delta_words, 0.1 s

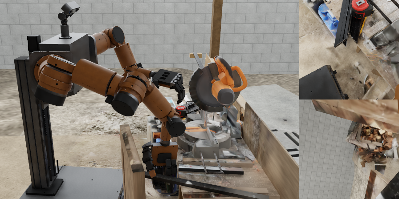R 34 891 1354, -8 26 -96, -52 -83 -18, 71, tips -94 -70 152, -117 -142 154, -94 -162 152, -37 -90 43, -19 -109 35. L 123 692 1874, 3 100 0, 99 -3 14, 69, tips -96 71 152, -116 141 154, -92 160 152, -36 90 43, -19 109 35. Camera 902, 0 34 94, 100 0 0

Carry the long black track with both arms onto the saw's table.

R left 1 away 3 tipaway 0 close 1i500499500m499499500r500500500l500500500 L right 0 tipaway 0 close 1i499501500m499501500r500500500l500500501
